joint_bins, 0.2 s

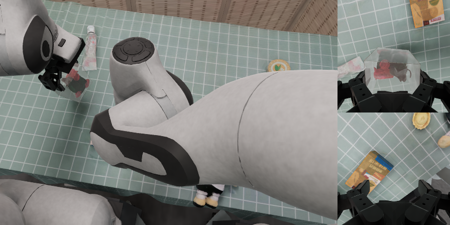R joints 30 -2 26 -144 13 141 44, 240 144 150, -11 7 -99, -68 -74 2, 85. L joints 0 -14 20 -156 9 144 69, 375 382 155, 2 1 -100, -98 19 -2, 78. Camera 28 23 827, 38 6 -92, 16 -99 0

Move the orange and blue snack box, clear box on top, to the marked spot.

133 145 130 139 117 133 132 255 130 130 128 131 125 126 118 113
